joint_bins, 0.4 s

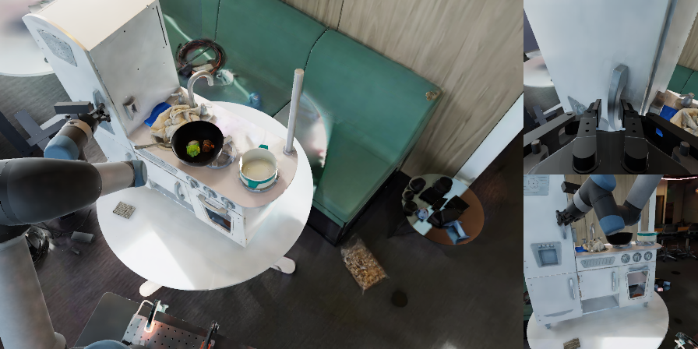R joints -153 -51 106 -210 -93 2, 625 448 620, 83 36 -42, 40 -92 0, 26. Camera 52 -321 1535, 49 18 -85, 35 -94 0

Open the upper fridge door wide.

135 126 131 128 119 131 78
